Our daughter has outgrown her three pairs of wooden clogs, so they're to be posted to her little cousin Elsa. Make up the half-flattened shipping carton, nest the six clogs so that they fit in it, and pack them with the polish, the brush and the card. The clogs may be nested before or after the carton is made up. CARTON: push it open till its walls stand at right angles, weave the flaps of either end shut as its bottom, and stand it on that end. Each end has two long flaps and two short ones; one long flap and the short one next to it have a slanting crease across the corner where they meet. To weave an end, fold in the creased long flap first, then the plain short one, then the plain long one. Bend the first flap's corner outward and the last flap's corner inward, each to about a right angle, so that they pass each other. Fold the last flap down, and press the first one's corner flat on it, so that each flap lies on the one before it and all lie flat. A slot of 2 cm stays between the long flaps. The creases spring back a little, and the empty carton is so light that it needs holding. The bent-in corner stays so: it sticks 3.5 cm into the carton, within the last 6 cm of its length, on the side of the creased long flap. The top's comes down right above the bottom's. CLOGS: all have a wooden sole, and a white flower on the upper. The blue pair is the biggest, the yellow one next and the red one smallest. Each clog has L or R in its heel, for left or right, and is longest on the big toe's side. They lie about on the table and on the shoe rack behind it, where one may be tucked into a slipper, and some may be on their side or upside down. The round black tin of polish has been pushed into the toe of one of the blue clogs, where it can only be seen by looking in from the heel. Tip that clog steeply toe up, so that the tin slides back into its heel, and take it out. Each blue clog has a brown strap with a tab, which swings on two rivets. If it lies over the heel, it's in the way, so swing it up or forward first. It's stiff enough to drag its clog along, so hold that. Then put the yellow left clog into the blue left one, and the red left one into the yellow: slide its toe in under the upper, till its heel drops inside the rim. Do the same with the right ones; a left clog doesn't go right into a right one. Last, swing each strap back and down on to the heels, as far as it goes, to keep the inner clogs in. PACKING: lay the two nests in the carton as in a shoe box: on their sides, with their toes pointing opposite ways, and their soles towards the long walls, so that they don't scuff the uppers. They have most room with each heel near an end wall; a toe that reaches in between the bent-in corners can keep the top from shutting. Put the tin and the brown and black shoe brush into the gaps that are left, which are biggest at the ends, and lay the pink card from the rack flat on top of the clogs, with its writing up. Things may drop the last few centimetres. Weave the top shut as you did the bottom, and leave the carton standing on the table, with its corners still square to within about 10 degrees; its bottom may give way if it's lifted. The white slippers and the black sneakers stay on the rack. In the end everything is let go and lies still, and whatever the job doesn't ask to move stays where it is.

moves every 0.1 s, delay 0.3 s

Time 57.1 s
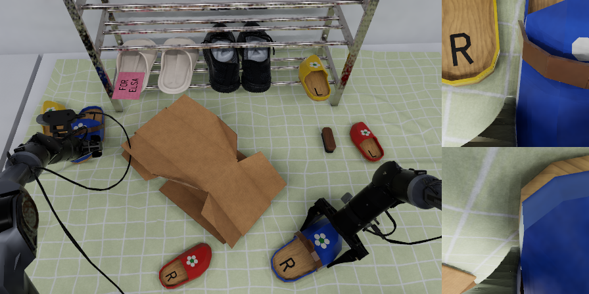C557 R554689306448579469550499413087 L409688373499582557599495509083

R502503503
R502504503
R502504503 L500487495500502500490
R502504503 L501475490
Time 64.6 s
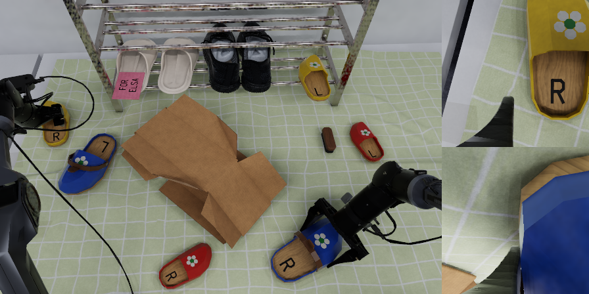C557 R554689306447579469550499413087 L385675380487592536596502529086

R502503502 L501496504
R502503502 L500498503
R502504503
R502504503
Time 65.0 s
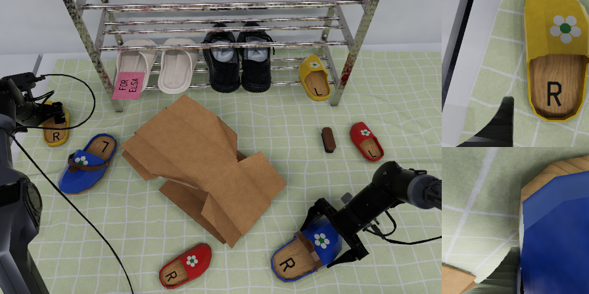C557 R554689306447579469550499413087 L386674382487592537596502529086

R502503503 L500513503502500500500
R502503502 L501524504
R502503502 L501526503501501499500
R502504503 L502525503
R502504503 L502523503
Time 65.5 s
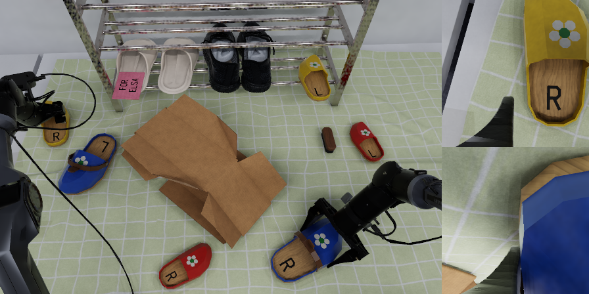C557 R554689306447579469550499413087 L386676383486591539596502529086

R502503503 L502521503501501498500
R502503502 L503519502
R502503502 L503514501
R502504503 L501511501
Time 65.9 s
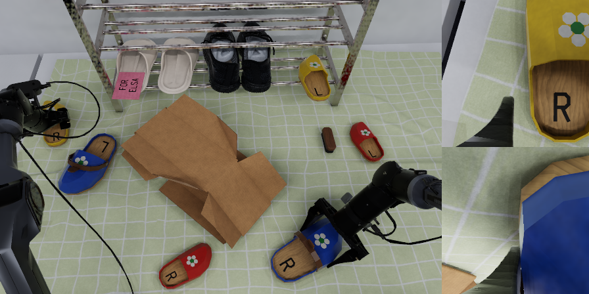C557 R554689306447579469550499413087 L385683384486591539596502529086

R502504503 L501510502
R502503503 L500511503
R502503502 L500510504
R502503503 L500508505
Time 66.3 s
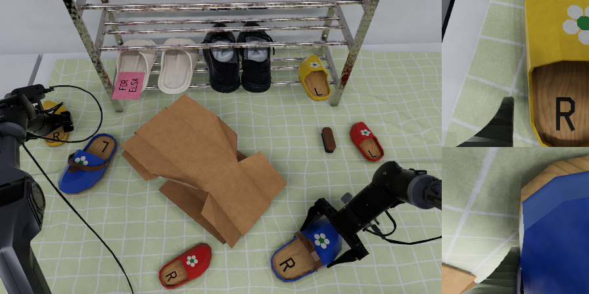C557 R554689306447579469550499413087 L386687384487591540596501529086

R502504503 L500505503
R502504503 L501502502
R502504503 L501500502
R502503503
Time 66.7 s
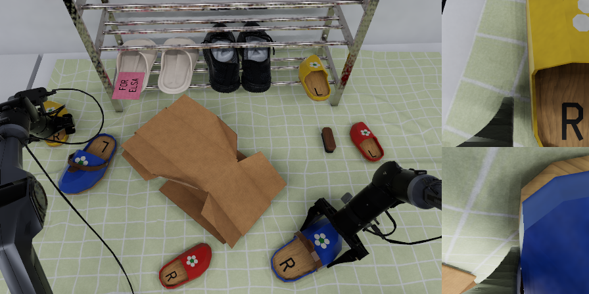C557 R554689306447579469550499413087 L385691385487591539596501529086

R502503502
R502503502 L502500500500501500460
R502504503 L501500500500501500460
R502504503 L501500500500501500460
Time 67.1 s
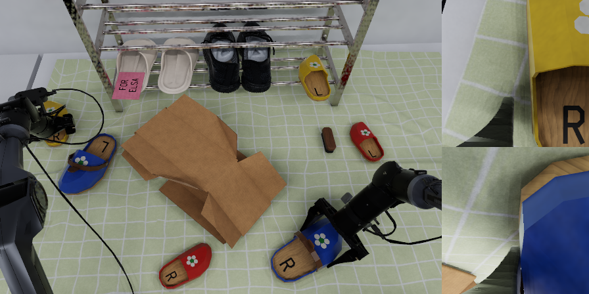C557 R554689306447579469550499413087 L385691385487591540596501529086

R502503503 L501500500500500500460
R502503502 L500500500500500500460
R502503503 L500500500500500500460
R502504503
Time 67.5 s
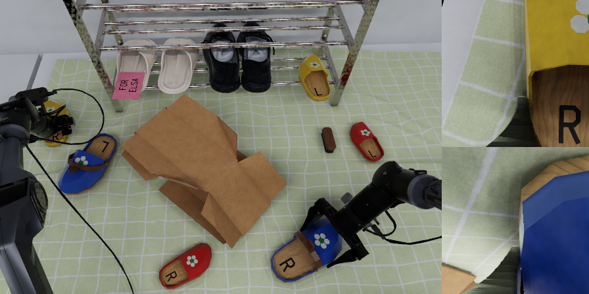C557 R554689306447579469550499413087 L386691386487591540596501528065

R502504503
R502504503
R502503503
R502503502
R502503503
R502504503
R502504503
R502503503 L501483498
R502503502 L503465496
R502503502 L511451483500501500490
R502504503 L518439472
R502504503 L524436464502502500490
R502503503 L528441459501503500490
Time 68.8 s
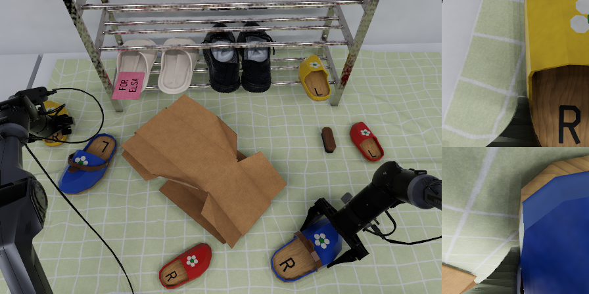C557 R554689306447579469550499413087 L387688384488592538596501528065

R502503502 L529446456500503500490
R502503502 L529447455499503499490
R502504503 L530447455499503499490
R502504503 L529447454499503500490
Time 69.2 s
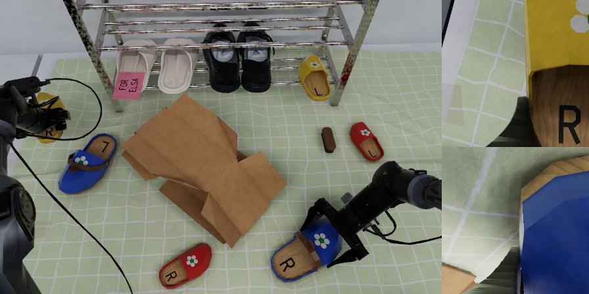C557 R554689306447579469550499413087 L395667372489591540597500526065

R502503503 L532451452499505500490
R502503502 L535456450499506499490
R502503502 L534468454499508499490
R502504503 L533479459499510499490
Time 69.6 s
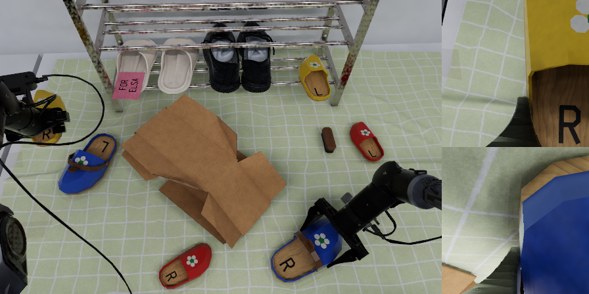C557 R554689306447579469550499413087 L404652360491591540598500522065

R502503503 L532486464500511500490
R502503503 L523491474500508500490
R502503503 L524494475500509500490
R502504503 L527496472500511499490
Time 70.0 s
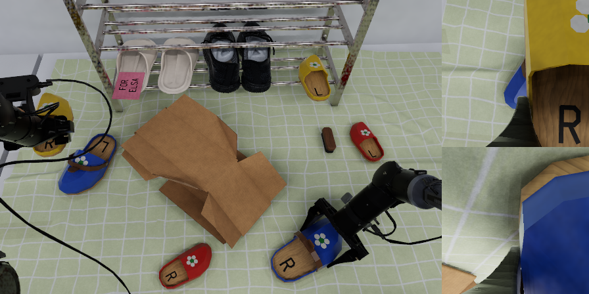C557 R554689306447579469550499413087 L415642347495591540599499513065

R502504503 L532497468500513499490
R502503503 L525496475500510499490
R502503503 L525497475500510500490
R502503503 L527498472500512500490
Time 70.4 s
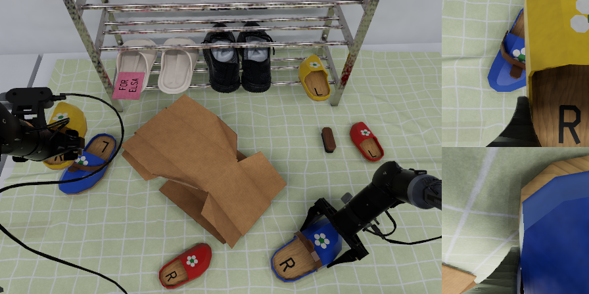C557 R554689306447579469550499413087 L424640339500591541600499502065

R502504503 L532498468500514500490
R502504503 L524498475500511499490
R502504503 L525498475500510499490
R502503503 L527498472500511499490
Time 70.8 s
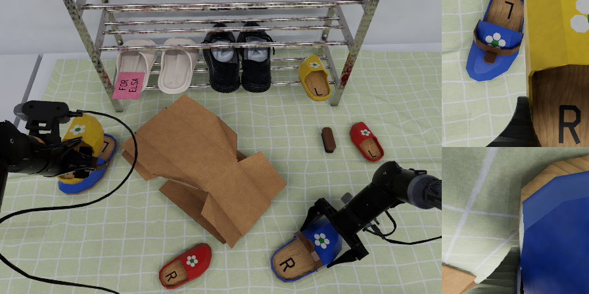C557 R554689306447579469550499413087 L433640331505591541599499489065

R502503502 L532499467499513499490
R502503502 L524499474499510499490
R502504503 L524499474499511500490
R502504503 L527499472500512500490
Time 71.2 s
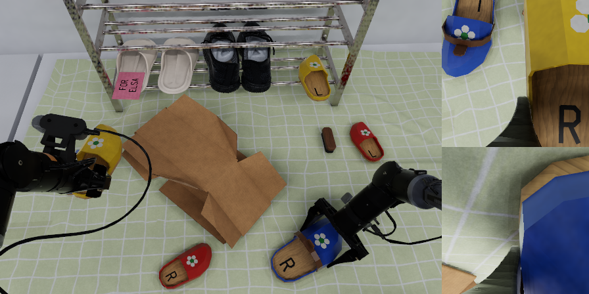C557 R554689306447579469550499413087 L442639323511591540597498477065

R502503503 L532499467500514500490
R502503502 L523500474499510500490
R502503502 L522500474499509500490
R502504503 L524500472499510500490
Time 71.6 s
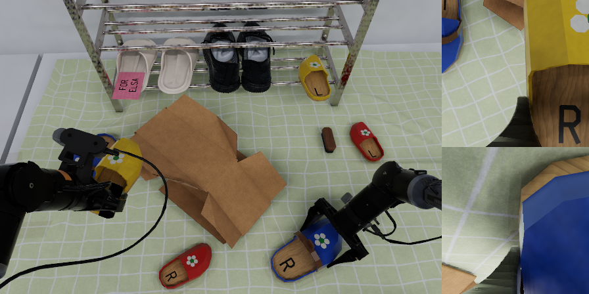C557 R554689306447579469550499413087 L451639315517591539593498464065

R502504503 L528500467499512500490
R502503503 L520500474499508500490
R502503502 L520501475499508500490
R502503502 L522501473499509500490
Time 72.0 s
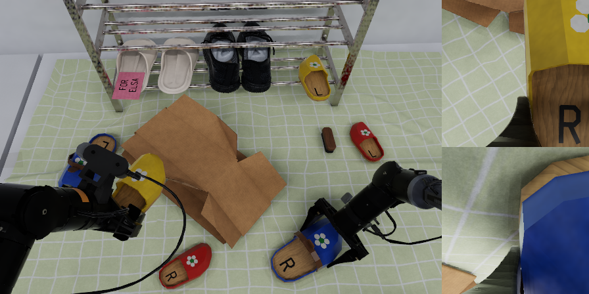C557 R554689306447579469550499413087 L461639307523591536587498451065

R502504503 L527501469499511500490
R502504503 L519501476500508500490
R502503503 L520505478500507501490
R502503502 L524508479500508501490
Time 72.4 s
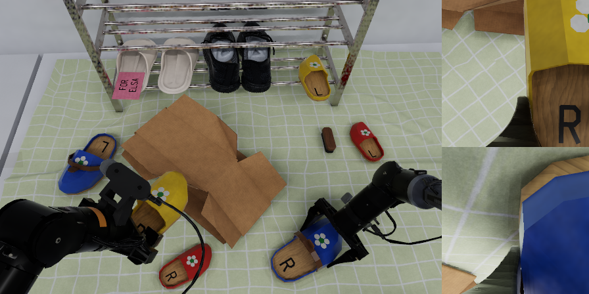C557 R554689306447579469550499413087 L470639299528590532580497440065

R502503502 L530510478500510501490
R502504503 L522507486500507500490
R502504503 L522514492500506501490
R502503503 L526521495499506502490
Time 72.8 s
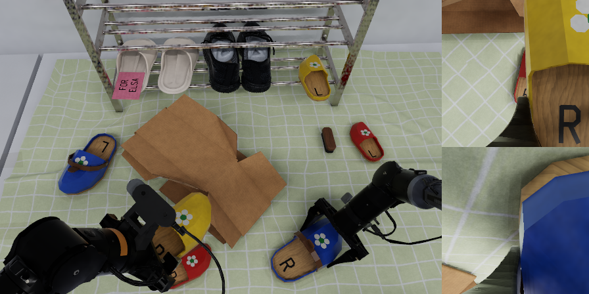C557 R554689306447579469550499413087 L479641291531591528572497430065

R502503502 L531528495499507503490
R502503502 L523522497499504503490
R502504503 L522523500499503502490
R502504503 L524525502499504502490
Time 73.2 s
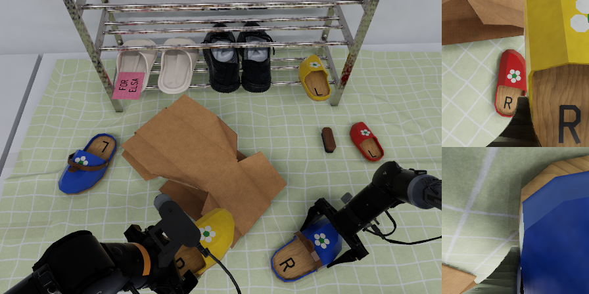C557 R554689306447579469550499413087 L487645287534591524564497424065

R502503503 L529531502499505503490
R502503502 L522524502500504502490
R502503502 L522524501500504502490
R502504503 L524526502499504502490
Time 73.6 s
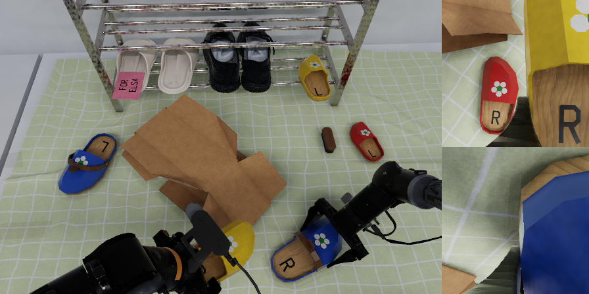C557 R554689306447579469550499413087 L496653286532593520560497420065

R502504503 L527530501499505503490
R502503502 L522524501499504502490
R502503502 L520519501500504502490
R502503502 L518516502500504501490
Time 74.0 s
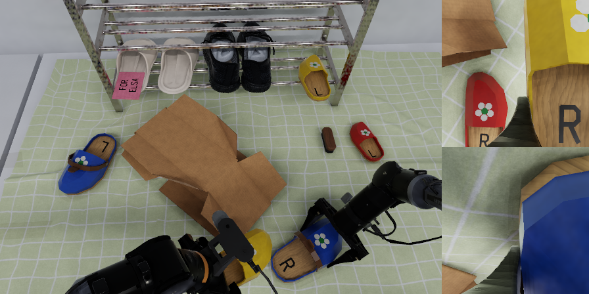C557 R554689306447579469550499413087 L504662286531594517555497417065

R502504503 L518514502500503501490
R502504503 L516511502500503500490
R502503503 L514508502
R502503502 L511506502500502500490
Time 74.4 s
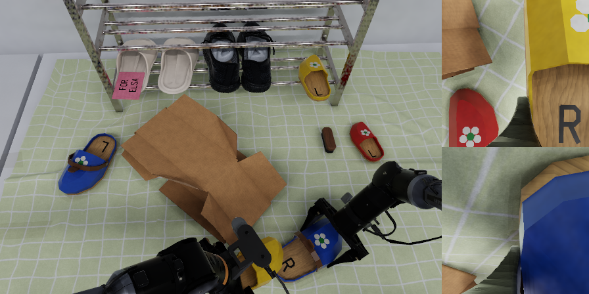C557 R554689306447579469550499413087 L509669286528595514552497414065

R502503502 L510506501
R502504503 L510505501500502500490
R502504503 L510505501
R502503502 L509505501500502499490
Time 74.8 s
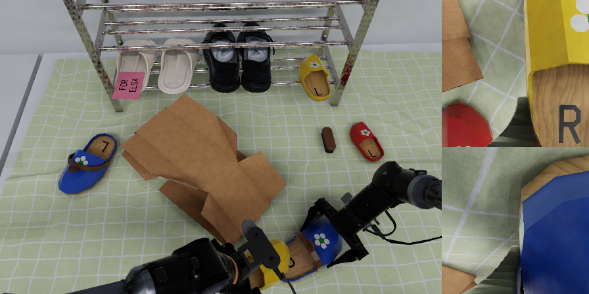C557 R554689306447579469550499413087 L513673286528595513550497413065

R502503502 L507503501
R502503502 L505501501
R502503503 L504500501
R502504503 L503499501
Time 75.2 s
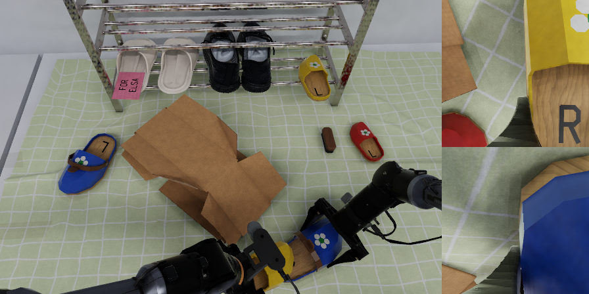C557 R554689306447579469550499413087 L515675286528595512548497412065

R502504503 L502499501
R502503503
R502503503
R502503502
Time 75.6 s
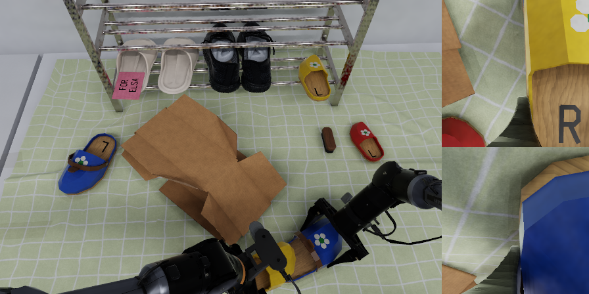C557 R554689306447579469550499413087 L516675286528595512547497412065

R502504503
R502504503 L503512501500499500490
R502503503 L505524502500498500490
R502503502 L511528505
R502503502 L514528507501498500490
R502503503 L518522510501498499490
R502504503 L523516512502498497490
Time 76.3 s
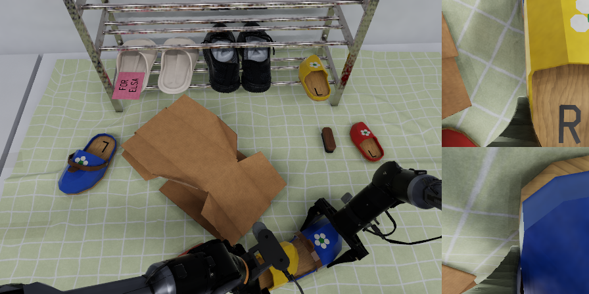C557 R554689306447579469550499413087 L518679287529595512548497412065

R502504503 L525512514502499498490
R502503503 L524510513501499499490
R502503502 L523509514
R502503502 L523508514500499500490
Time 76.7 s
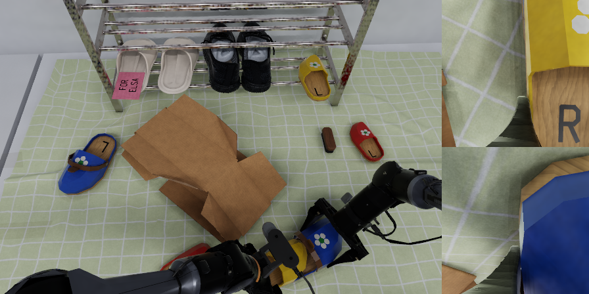C557 R554689306447579469550499413087 L525685290532594514549496413065

R502504503 L521509514
R502504502 L519509513500499501490
R502504502 L513509509
R502504502 L516510510
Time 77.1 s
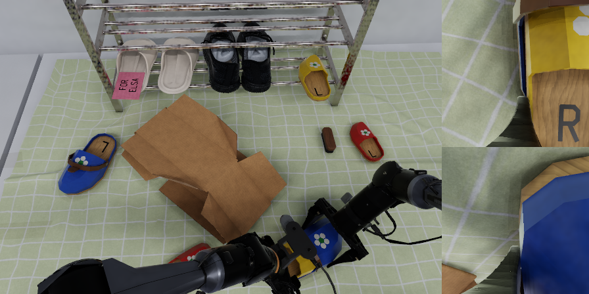C557 R554689306447579469550499413087 L534686295534593515548497413065

R502503502 L520510512
R502503502 L522510513502499497490
R502503502 L516510510
R502504502 L500500500500500500490
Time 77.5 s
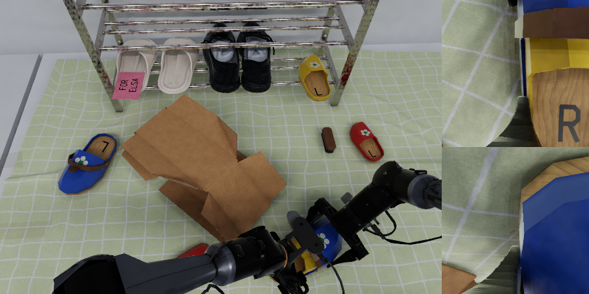C557 R554689306447579469550499413087 L538687297532594514549497413065

R503504502 L500500500
R502503502
R502503502
R502503501 L502502501
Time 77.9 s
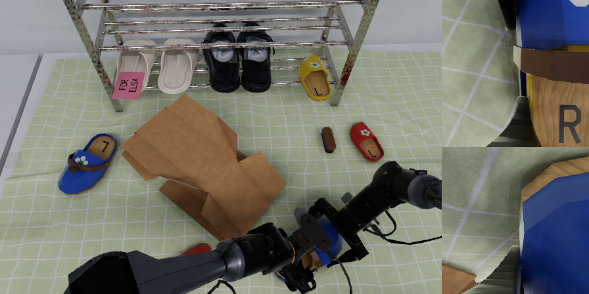C557 R554689306447579469550499413087 L540687298532594515548497412065

R502503502 L505502502
R502503502 L507502503
R502503502 L509502504
R502503502 L511502505
R502503502 L512502505
R502503502 L515502506
R502503502 L517503507501499497490
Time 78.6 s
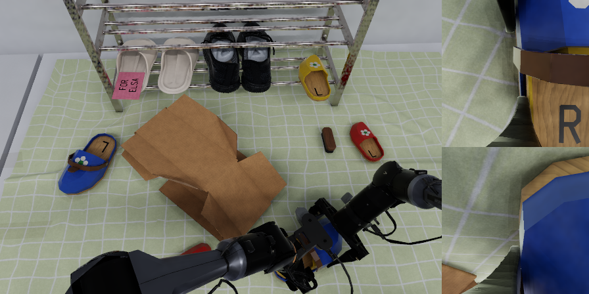C557 R554689306447579469550499413087 L541687299531594514548497412065

R502503502 L518503508501499496490
R501503501 L500500500500500500490
R501503501 L500500500
R501503501
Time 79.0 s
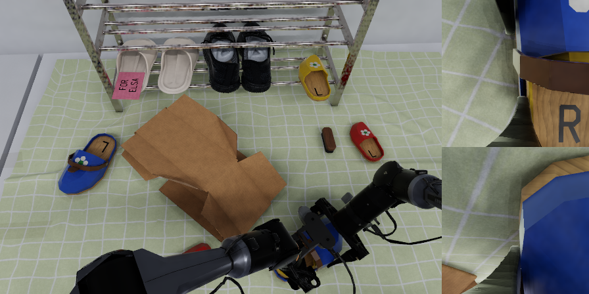C557 R554689306447579469550499413087 L541687299528595513548498412065

R501503501
R501503501 L501501500500499498490
R501503501 L501502500501499496490
R501503501 L501502500501498495490
R501503501 L501503500501498494490
R501503502 L502503501500498494490
R501503501 L504503502500497495490
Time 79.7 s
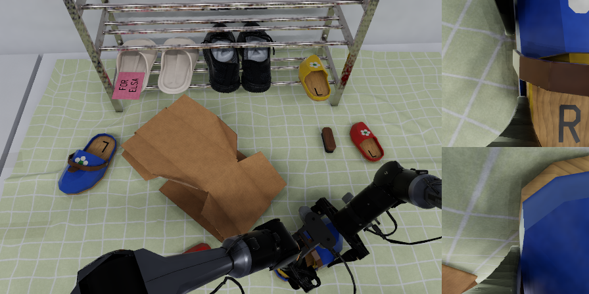C557 R555689306447579469549499413087 L541687299529595513547498412065

R501503501 L507503503500497496490
R501503501 L510503504499497497490
R502503502 L511503504499497496490
R502503502 L513503506500497496490
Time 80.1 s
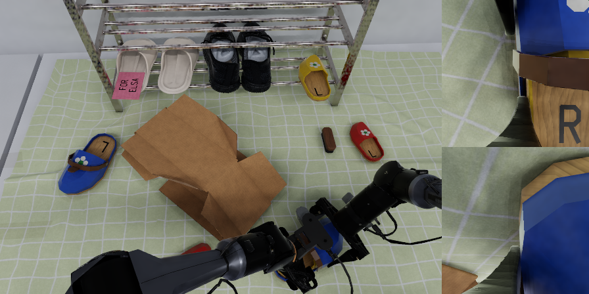C557 R555689306447579469549498413087 L541687299533593515547497412065

R501503501 L516503507500497496490
R501503501 L517503507500497496490
R501503501 L516503507500497495490
R501503501 L516503507500497494490
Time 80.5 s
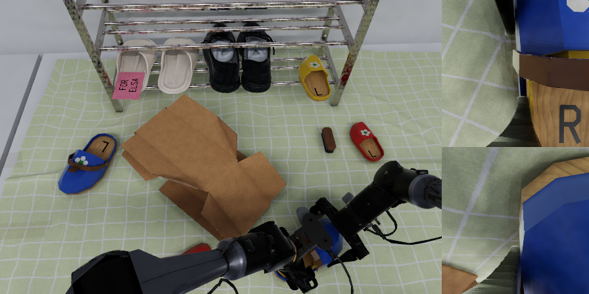C557 R555689306447579469549499413087 L541687299532594514547497412065

R501503501 L516503507501497494490
R501503501 L516503507501497494490
R501503501 L516503507501497494490
R501503501 L516503507501497494490
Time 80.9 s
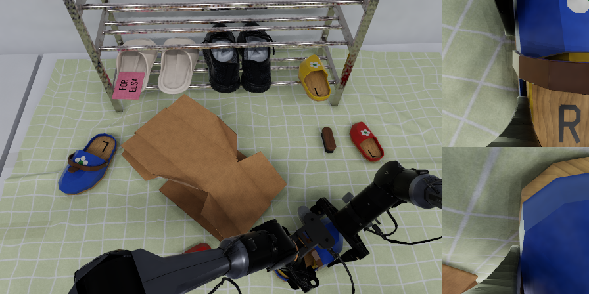C557 R555689306447579469549499413087 L542687299531594514547497412065

R501503501 L516503507501497494490
R501503501 L516503507501497494490
R501503501 L516503507501497494490
R501503501 L516503507501497494490
R501503501 L510502504500498497490
R501503501 L504501502500500499490
R501503501 L504501502500500499515
R501503501 L505501502500499499515
R501503501 L505502502500499499513
R501503501 L500502500
R501503501 L498501499
R501503501 L498501499
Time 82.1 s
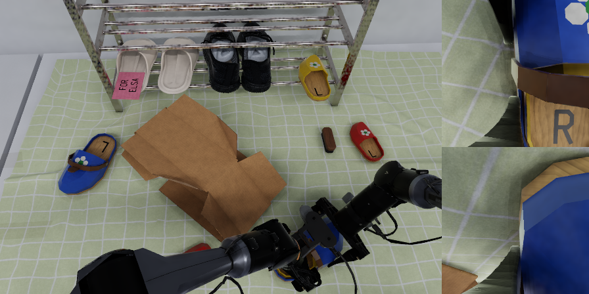C557 R555689306447579469549499413087 L543687300533593514547497412078

R501503501 L498501499
R501503501 L491490496
R501503501 L485480494
R501503501 L480476491503500495500
R501503501 L477475490505499489500
R501503501 L480482491507499485500
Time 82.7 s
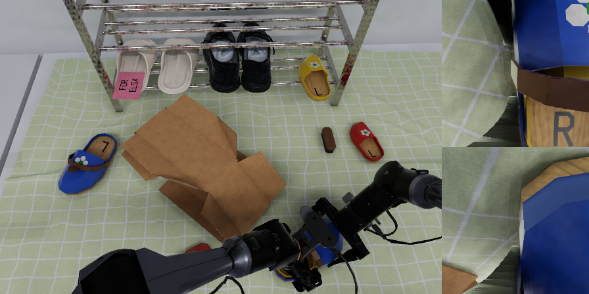C557 R555689306447579469549499413087 L543687299532594514547497412079

R501503501 L486486494507499485500
R501503501 L491489496506500486500
R501503501 L496491498504500490500
R501503501 L496492498504500491500
